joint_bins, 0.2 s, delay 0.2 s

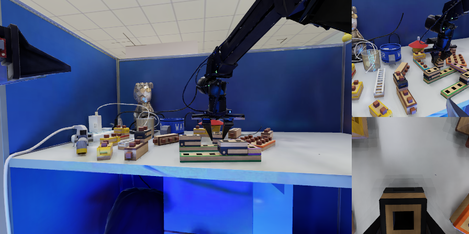R joints 19 137 119 -57 8 30, 505 -161 26, 25 -6 -97, -22 -98 0, 31. L joints -19 3 2 2 14 1, 217 190 193, 85 -53 1, -53 -85 0, 88. Camera -54 -23 124, 100 1 -4, 1 -100 -1

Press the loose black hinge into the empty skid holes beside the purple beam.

128 127 131 124 126 127 52 128 128 128 128 128 128 255
